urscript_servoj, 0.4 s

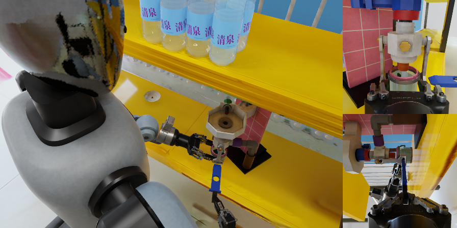R joints -49 32 -34 83 109 -25 -55, 321 -104 69, 32 95 1, -1 1 -100, 10. L joints 60 -51 4 -99 -27 1 14, 461 30 68, 63 -72 -29, -75 -66 1, 60. Camera -61 -361 924, 42 56 -71, 80 -60 0
servoj([-0.8590, 0.5613, -0.5856, 1.4405, 1.8999, -0.4281, -0.9605]) # right
rq_move(230) # right
servoj([1.0416, -0.8864, 0.0677, -1.7288, -0.4770, 0.0134, 0.2475]) # left
rq_move(108) # left

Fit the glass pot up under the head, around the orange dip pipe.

rq_move(255) # right
servoj([1.0453, -0.8720, 0.0548, -1.7687, -0.4893, 0.0426, 0.2378]) # left
rq_move(134) # left
